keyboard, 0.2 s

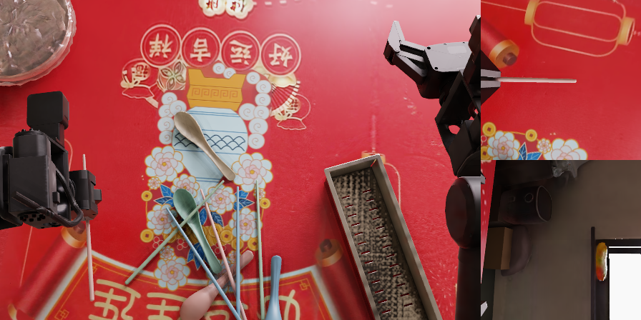R 265 628 395, -8 27 96, 100 1 9, 107. L -236 770 151, 0 100 0, 99 0 14, 4. Camera 851, 0 96 29, 100 0 0

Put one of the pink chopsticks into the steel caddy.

L> d7 r5 s2 x4
